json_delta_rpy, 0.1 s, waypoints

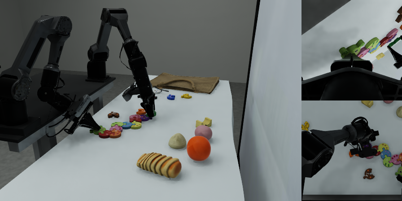R 185 -120 23, 76 22 -61, 21 80 56, 0. L 350 67 34, 25 6 -97, 19 -98 -1, 59. Camera 627 -930 459, -25 91 -34, 96 27 0

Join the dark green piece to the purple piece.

{"right": {"position": {"x": -2.4, "y": -0.8, "z": -3.7}, "rotation": {"roll": -0.4, "pitch": 1.5, "yaw": -0.9}}, "left": {"position": {"x": 3.0, "y": -2.3, "z": -2.6}, "rotation": {"roll": -0.2, "pitch": -0.2, "yaw": 0.1}, "grip": 0.19}}
